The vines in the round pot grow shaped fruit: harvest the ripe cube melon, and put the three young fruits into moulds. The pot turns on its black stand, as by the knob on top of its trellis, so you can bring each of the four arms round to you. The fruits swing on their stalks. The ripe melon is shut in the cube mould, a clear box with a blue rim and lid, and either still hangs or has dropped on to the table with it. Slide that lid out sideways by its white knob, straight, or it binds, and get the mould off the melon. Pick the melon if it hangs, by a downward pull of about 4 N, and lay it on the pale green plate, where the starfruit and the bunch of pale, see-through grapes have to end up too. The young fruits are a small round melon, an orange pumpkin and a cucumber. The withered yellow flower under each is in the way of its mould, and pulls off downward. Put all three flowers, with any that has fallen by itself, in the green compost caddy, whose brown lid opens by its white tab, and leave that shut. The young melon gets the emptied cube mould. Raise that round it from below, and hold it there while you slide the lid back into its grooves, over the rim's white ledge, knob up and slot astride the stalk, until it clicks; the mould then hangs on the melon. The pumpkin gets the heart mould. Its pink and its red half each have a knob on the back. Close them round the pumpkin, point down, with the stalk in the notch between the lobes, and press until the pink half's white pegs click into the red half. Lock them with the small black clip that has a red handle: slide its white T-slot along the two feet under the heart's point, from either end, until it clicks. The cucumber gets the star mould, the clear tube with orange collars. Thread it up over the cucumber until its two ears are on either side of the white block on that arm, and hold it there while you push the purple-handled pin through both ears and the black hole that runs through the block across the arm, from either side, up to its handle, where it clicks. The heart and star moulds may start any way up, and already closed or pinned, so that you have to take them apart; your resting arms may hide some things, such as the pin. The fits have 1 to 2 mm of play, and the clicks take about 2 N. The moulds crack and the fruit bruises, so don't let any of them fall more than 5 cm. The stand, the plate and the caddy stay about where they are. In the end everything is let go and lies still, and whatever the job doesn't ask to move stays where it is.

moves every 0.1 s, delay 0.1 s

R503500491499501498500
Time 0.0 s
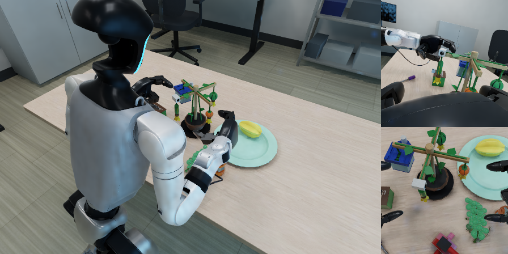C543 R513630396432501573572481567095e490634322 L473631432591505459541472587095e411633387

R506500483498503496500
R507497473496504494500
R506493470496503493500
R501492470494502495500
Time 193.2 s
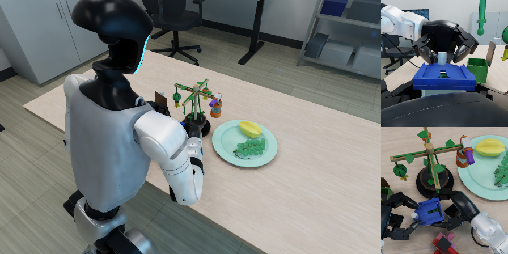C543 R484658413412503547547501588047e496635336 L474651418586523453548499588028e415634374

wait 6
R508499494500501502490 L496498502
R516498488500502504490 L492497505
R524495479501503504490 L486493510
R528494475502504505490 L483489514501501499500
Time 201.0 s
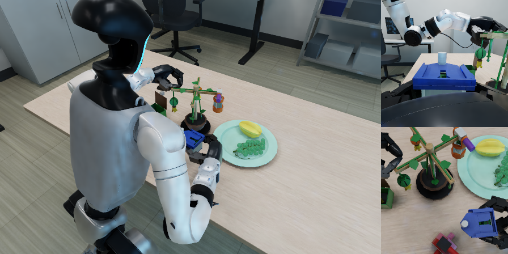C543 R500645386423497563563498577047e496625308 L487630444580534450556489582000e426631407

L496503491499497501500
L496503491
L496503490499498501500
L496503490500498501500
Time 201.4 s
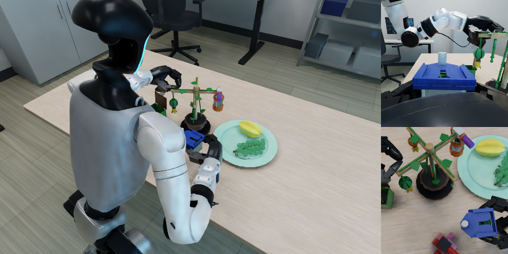C543 R500645386423497563563498577047e496625308 L486630442582534453553489584000e425632405

L497504489499498501500
L497504489499498501500
L498504489499498501500
L497504489499498501500
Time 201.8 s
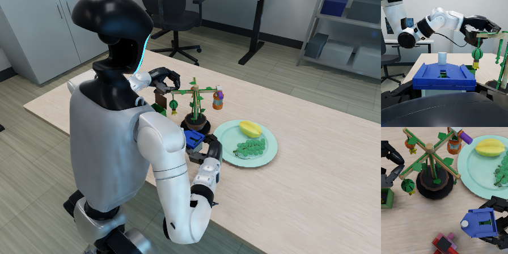C543 R500645386423497563563498577047e496625308 L485630439583534456550488586000e424633402

L498504489499498501500
L498504489499498501500
L499504489499498502500
L499504489
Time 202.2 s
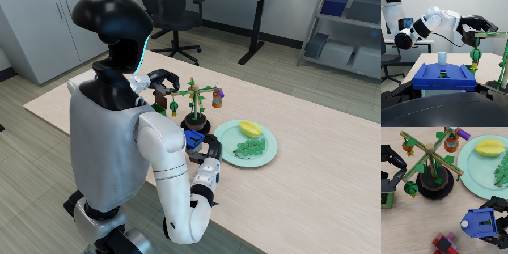C543 R500645386423497563563498577047e496625308 L484630436584534458548488587000e424634400

L499504489499498502500
L499504488
L499504488499498501500
L500504488
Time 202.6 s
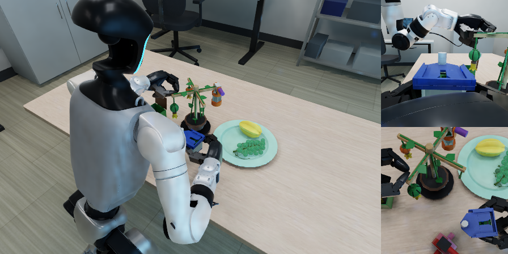C543 R500645386423497563563498577047e496625308 L484630433585534461546488588000e424634398

L501504488499498501500
L501505489
L502505488
L501505488499499501500
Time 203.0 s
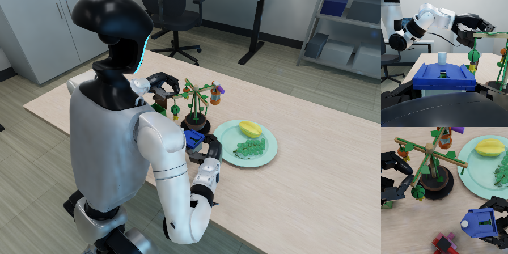C543 R500645386423497563563498577047e496625308 L485629430586534463543488589000e424635396

L502505488
L502505488498499502500
L503505488
L503505488498499502500
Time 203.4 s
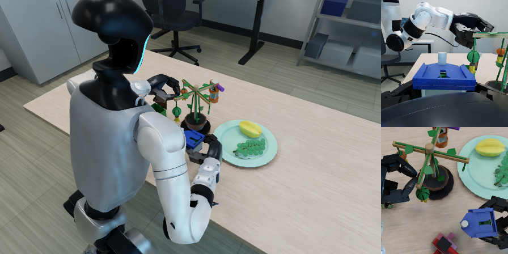C543 R500645386423497563563498577047e496625308 L486630428587534465541488590000e425635394

L504504488
L504504489498499501500
L504504489
L505503489499499501500
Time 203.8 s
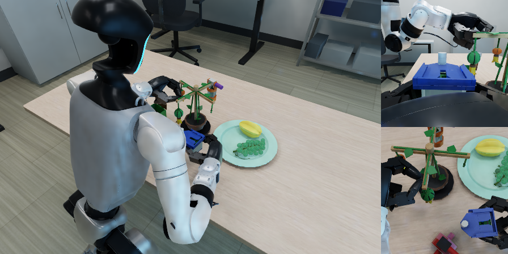C543 R500645386423497563563498577047e496625308 L487630425588535466540488591000e426636393

L505503489e507502489
L506503489499499501500e507502488
L506503490
L506505489
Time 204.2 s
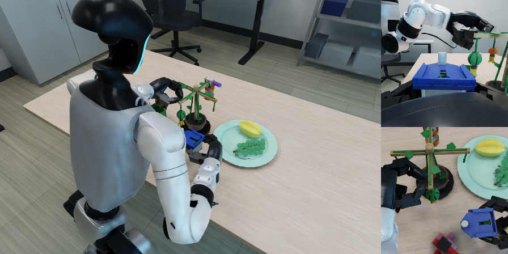C543 R500645386423497563563498577047e496625308 L489629423589534469537488592000e428636390

L506505489499500501500
L506505489
L507505489498500501500
L504505491
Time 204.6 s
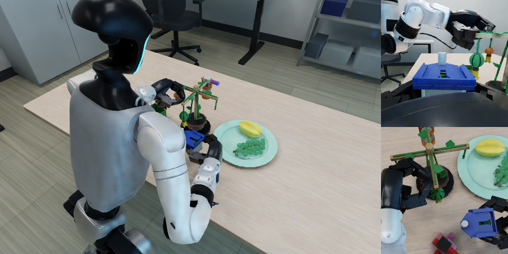C543 R500645386423497563563498577047e496625308 L490629421589534470536487592000e430637389

L503505492
L501505494
L498503496
L496501497
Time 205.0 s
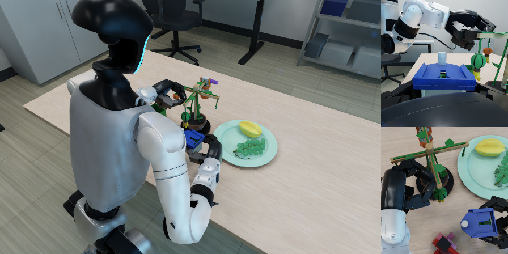C543 R500645386423497563563498577047e496625308 L491630420589534470536488593000e431637389

L496501498
L497498498e503500496
L499496498e506500497
L499493498
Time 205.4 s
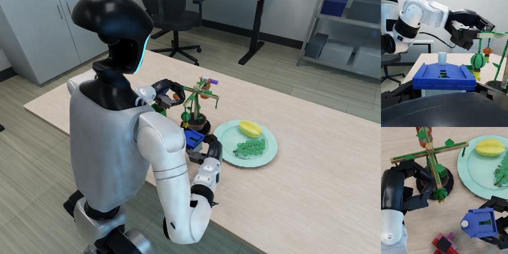C543 R500645386423497563563498577047e496625308 L490629420589534469537489592000e431637389

L499494497
L499499496
L500502496
L501503496
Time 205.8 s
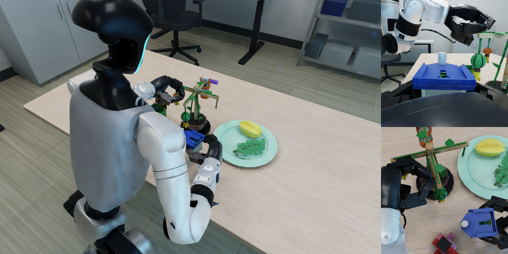C543 R500645386423497563563498577047e496625308 L490626421589534470536488593000e433636391

L500503496
L500503496
L500503496
L500503496
L500503496
L501503496
L501503496
L500503496
L500504496
L500504496
L500504496
L501504496
L500504496
L500504496
L500504496
L500504496
L500504496
L501504496
L501504496
L501503496
L500503497
L500503497
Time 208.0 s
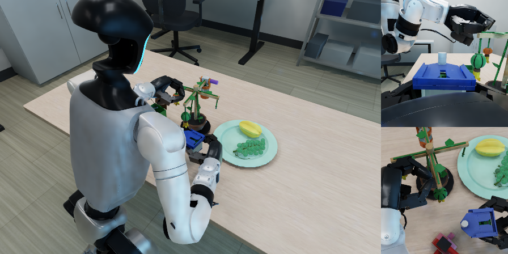C543 R500645386423497563563498577047e496625308 L490626420589534470536489593000e433636391

L500503498
L500503498
L500503498
L500503497
L500503497
L500503497
L500503498
L500503498
L500503498
L500503497
L500503497
L500503497
L500503498
L500503498
L500503498
L500503497
L500503497
L500502498
L500502498
L500502498
L500502499
L500502499
L500502499
L500502498
L500502498
L500502499
L500502499
L500497499
L500491499
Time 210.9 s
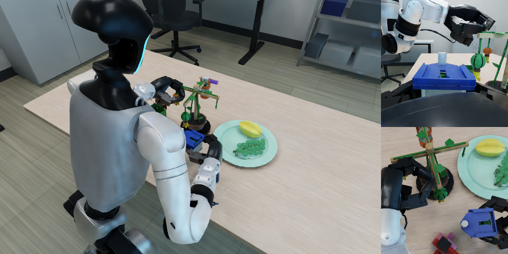C543 R500645386423497563563498577047e496625308 L490626420589534469537489592000e432636390

L493503498500502503514
L485518497500504505509
L479527493500506504517e470504464
L478523494501506500513e469500460
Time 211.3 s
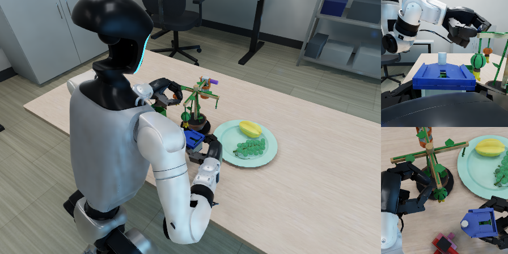C543 R500645386423497563563498577047e496625308 L487630419586538466540492591003e429636389

L479517493501503494520
L481511494502502491517
L488505495500498486523
Re500500500 L495500498500498489519e490494483
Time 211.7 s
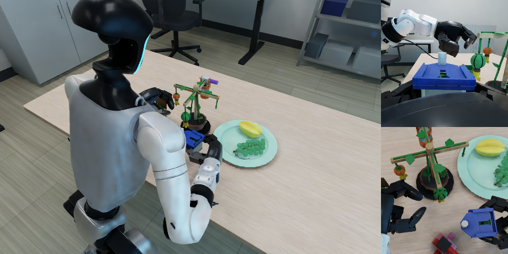C543 R500645386423497563563498577047e496625308 L479637417587534464541490591016e419635376

Re500500500 L500498499499499493515e494497495
L499500498498497492511
Re500500500 L498502498498497494516e494496493
Re500500500 L499501498498498495515e493497497
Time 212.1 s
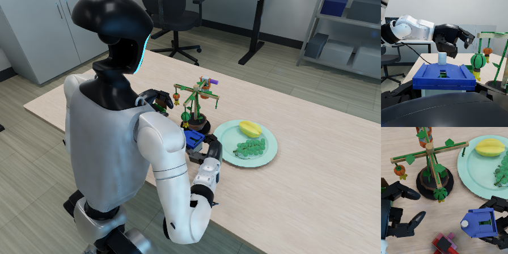C543 R500645386423497563563498577047e496625308 L478637417591525467537487592028e417634372

L505504499497497495512
Re500500501 L505504498496496496509e500500498
Re500500501 L504503497496498497507e498499500
L506506498495497496506
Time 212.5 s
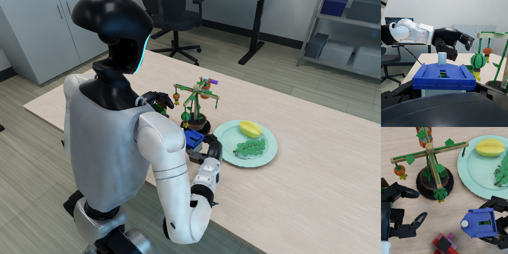C543 R500645386423497563563498577047e496625308 L478638417594520471531487594036e416633371

Re500500500 L505505498495497496505e501500498
Re500500500 L504504498497498497505e498500501
L507508497497497499505
Re500500500 L507507497496497499505e501501501
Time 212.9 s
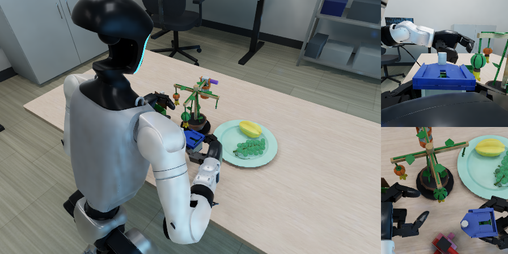C543 R500645386423497563563498577047e496625308 L480639418595517474528489595037e416633371

L509511496495496499500
Re500500500 L505507496496498500500e500500502
L507510496495497500500
Re500500500 L505506496497499499500e500501502
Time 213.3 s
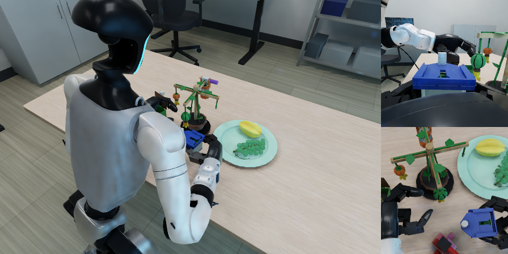C543 R500645386423497563563498577047e496625308 L482642418596516479523492597038e417634372

L505509497497498500500
Re500500500 L503506496e499500502
L503507497497498501500
L503507496497498501500
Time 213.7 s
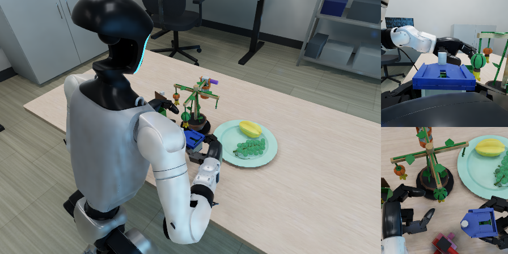C543 R500645386423497563563498577047e496625308 L483644418597516481520494598038e418634373

L503509497497497502500
Re500500500 L503506496497499501500e501500501
L503506496497499501500
L503507496497498501500
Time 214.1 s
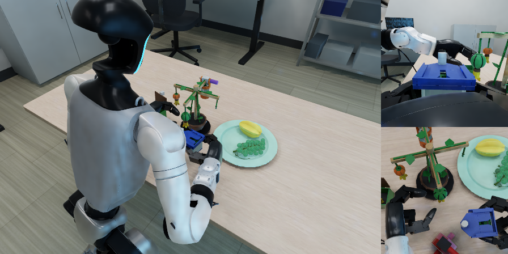C543 R500645386423497563563498577047e496625308 L484646418597517484517496598038e419634373

Re500500500 L502507497497498501500e500500501
L503506496497499501500
L502504496
L501504496
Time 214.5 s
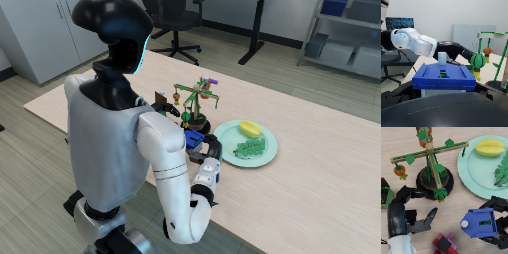C543 R500645386423497563563498577047e496625308 L484648418597518486515498599038e419635374

L501502496
L501501497
L501500497
L501500496
L501501496
L501500496
L501501497
L501501497
L501500497
L501500497
L501500497
L501500497
L501500497
L501500497
L501500497
L500500498
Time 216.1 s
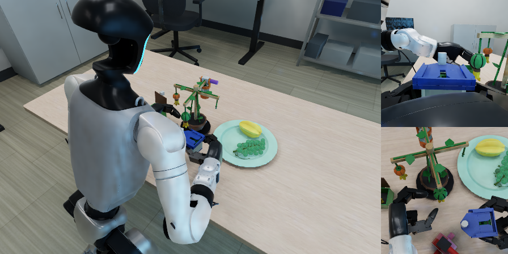C543 R500645386423497563563498577047e496625308 L485649417597518485515499599038e419635374

hold
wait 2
L505501498
Re500500500 L505501498e502501503
L510502497
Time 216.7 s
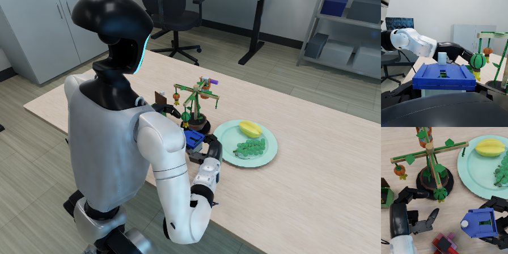C543 R500645386423497563563498577047e496625308 L485649417597517485515499599038e419635374

Re500500501 L507503498e502502506
L510503498
L510503497
L511503497
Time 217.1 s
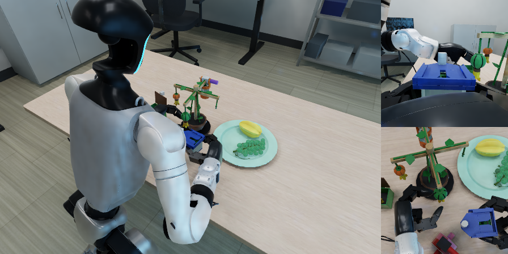C543 R500645386423497563563498577047e496625308 L488649416597517485515499599038e420635375

Re500500501 L506502498e503501504
L503501500
L505501499
L507501499
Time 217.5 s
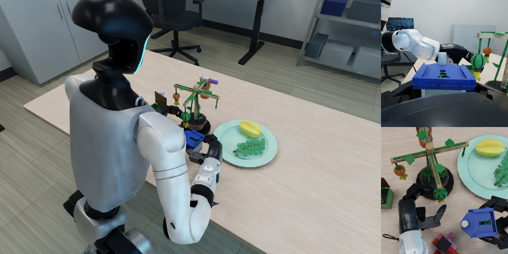C543 R500645386423497563563498577047e496625308 L490650416597518485515499599038e422636376

Re500500501 L506502499e503501504
L506502499
L507502498
L506501498
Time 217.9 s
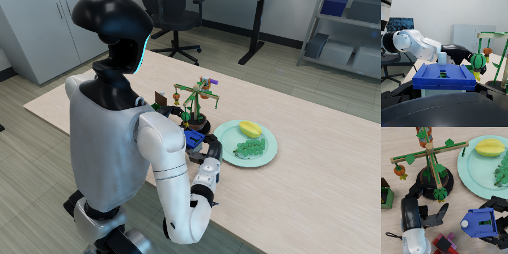C543 R500645386423497563563498577047e496625308 L492650416597517485515499599038e423636377

L504501499
hold
hold
hold
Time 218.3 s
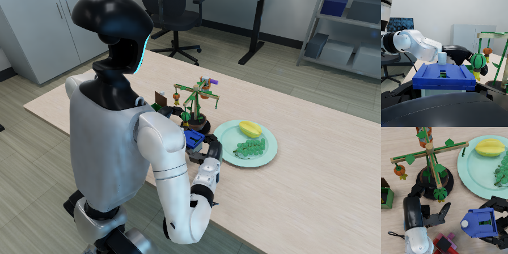C543 R500645386423497563563498577047e496625308 L493650415597518485515500599038e424636377

hold
hold
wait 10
L500500500500500500460
L499500500500500500460
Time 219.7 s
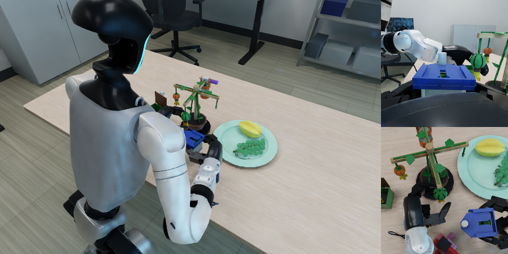C543 R500645386423497563563498577047e496625308 L494650415597518485515499599034e424636378

L499500500500500500473
L500500500500500500491
L500500500500500500491
L500500500500500500491
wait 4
L501506499
L502512498500501499491
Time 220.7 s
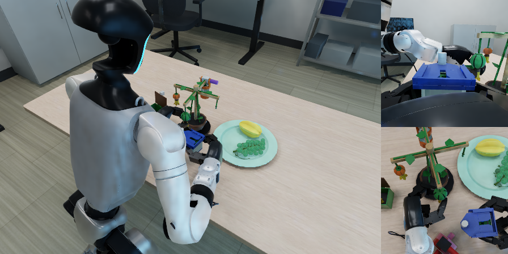C543 R500645386423497563563498577047e496625308 L494650415597518485515499599012e424636378

L489516503500500500491
L475515509
L466508519499497502491
L466501526499497503491
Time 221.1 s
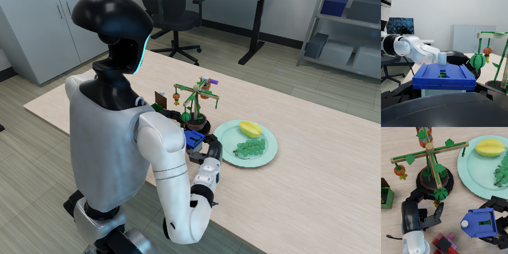C543 R500645386423497563563498577047e496625308 L489655416597519484516500599012e421636378

L470496527499496503491
L470494528499497503491
L470492529499497503491
L471492529499497503491
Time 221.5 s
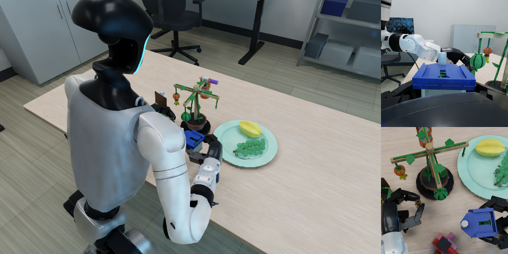C543 R500645386423497563563498577047e496625308 L479655425597523487513501599012e415634380

L471491530500497504491
L471491532500497505491
L473490531501497505491
L474493533501495505491
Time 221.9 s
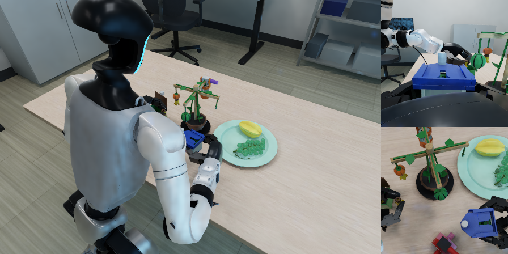C543 R500645386423497563563498577047e496625308 L471652434595528488511502599012e411633385

L473496536501494506491
L474499535501494506491
L476504532501493506491
L479507528501493504491
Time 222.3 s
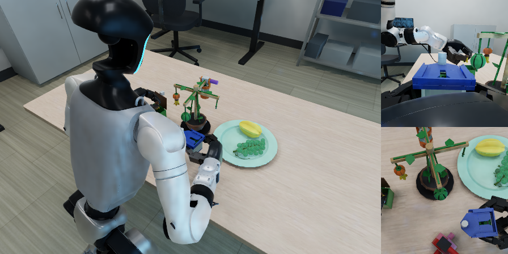C543 R500645386423497563563498577047e496625308 L464651444594534493507502600012e409632391

L482507525501494504491
L484504521502495503491
L489505514502496502491
L492506509502497501491
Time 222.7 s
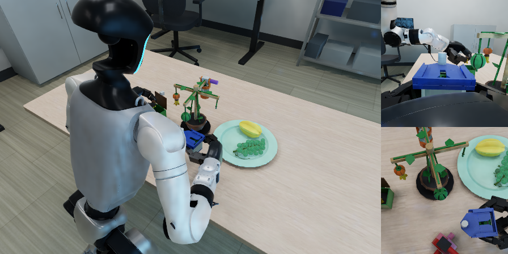C543 R500645386423497563563498577047e496625308 L460655450593538497502503600012e410631394

L494506507
L495506506
L496506505
L496506505
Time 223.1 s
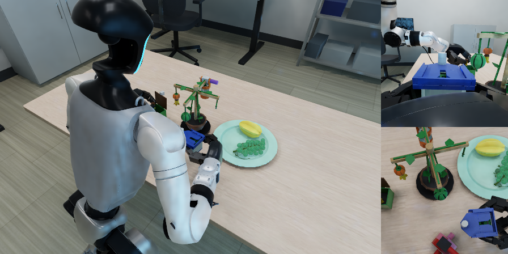C543 R500645386423497563563498577047e496625308 L459658451592538498501503600012e410632394

L496505505
L496502505
L496499505
L496497505
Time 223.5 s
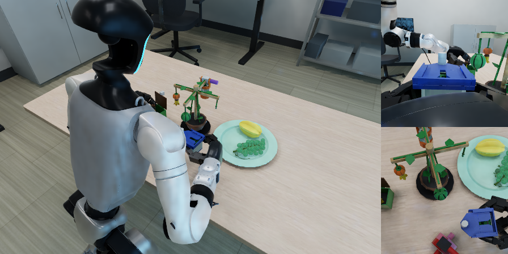C543 R500645386423497563563498577047e496625308 L459660451592538498501502600012e411632393

L496497505
L496497505
L496497505
L496497505
L496497505
L496497505
L496497505
L497498504
L498499503
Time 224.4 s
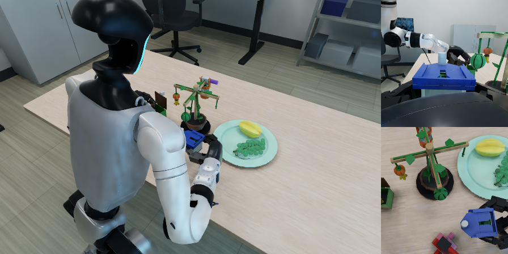C543 R500645386423497563563498577047e496625308 L458660452592538499500501600012e411632394

L499499501
hold
hold
hold
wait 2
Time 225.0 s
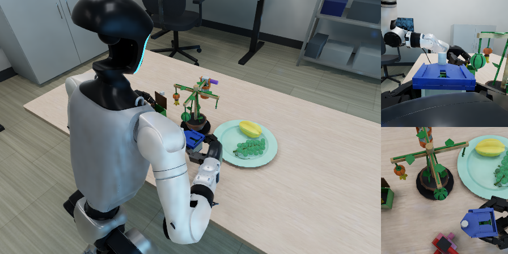C543 R500645386423497563563498577047e496625308 L458660452592538500500501600012e411632394

hold
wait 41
L500500500500501500525
L500500500500500500525
L500500500500500500520
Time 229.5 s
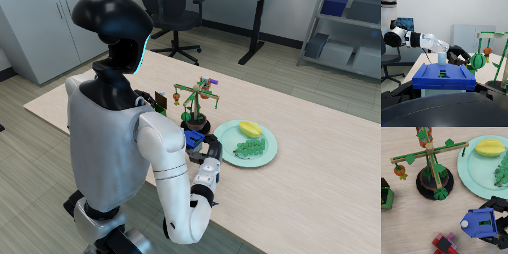C543 R500645386423497563563498577047e496625308 L458659452592539500500501600015e411632394

L500501500500500500513
L500501500500500500509
L500501500500500500507
L499501500500500500506
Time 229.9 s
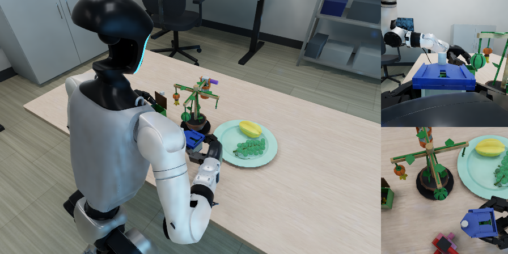C543 R500645386423497563563498577047e496625308 L458659452592538499500501600026e411632394

L499501500500500500505
L500501500500500500505
L500501500499500500505
L500500500499500500505
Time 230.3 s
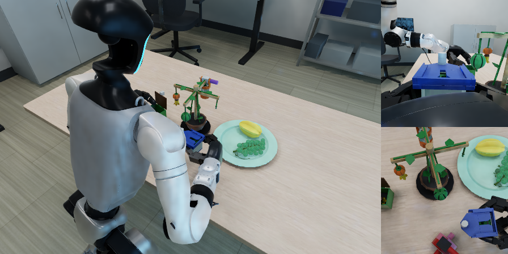C543 R500645386423497563563498577047e496625308 L458659452592538499500501600027e410632394

hold
hold
hold
hold
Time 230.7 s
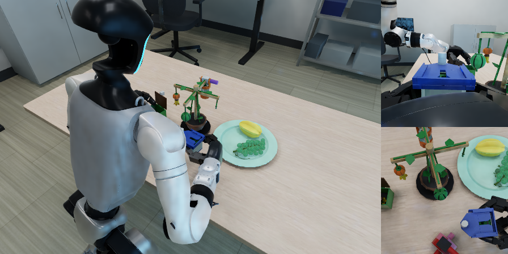C543 R500645386423497563563498577047e496625308 L458660452592539499500502600027e410632394

L500493501
L500486501
L505473495500502499500
L509465489500504498500
L515468479499508497500
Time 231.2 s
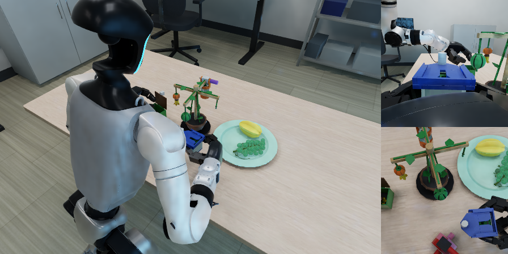C543 R500645386423497563563498577047e496625308 L459654452592538498502501600027e409631394

L518475472498510497500
L519482471497511497500
L520487467497512496500
L520490465497513496500
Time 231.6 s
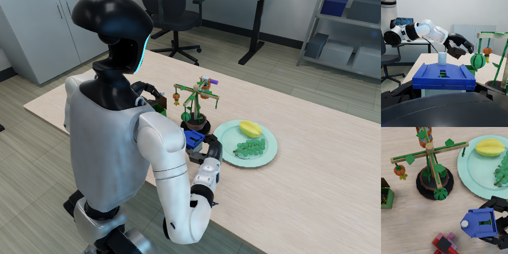C543 R500645386423497563563498577047e496625308 L465644443593534487513502599027e408630394

L520492465498513495500
L520493463497513494500
L520494461497513494500
L519493462497513493500
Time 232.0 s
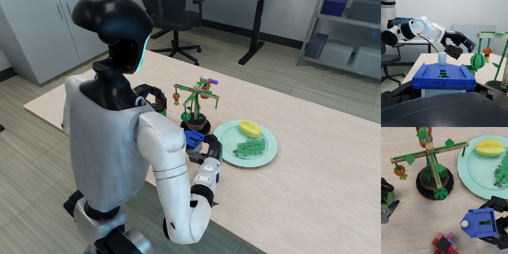C543 R500645386423497563563498577047e496625308 L471642432592528472528504596027e407631392

L519492462497513492500
L518492461496512491500
L517492462496512491500
L515493462496512491500
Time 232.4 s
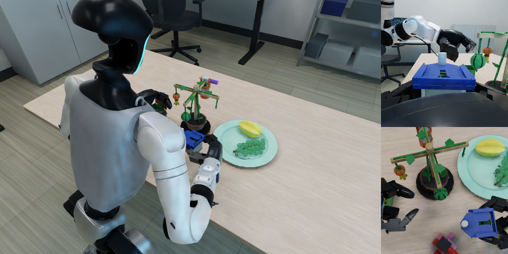C543 R500645386423497563563498577047e496625308 L477639420589519458542504591027e407631389

L514495463496511490500
L513496465496510490500e501502484
L510497476498507493500
L507500480498506495500
